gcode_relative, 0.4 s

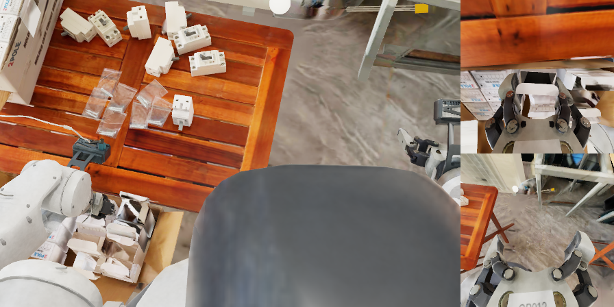R 456 -241 202, 81 12 -57, 14 -99 0, 126. L 236 367 6, 12 -4 -99, -3 -100 3, 67. Camera 31 43 1138, 31 7 -95, 21 -98 0

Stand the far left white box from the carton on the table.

T2 G91 G1 X1.3 Y0.3 Z11.3 A0.0 B0.0 C0.0 S25.4
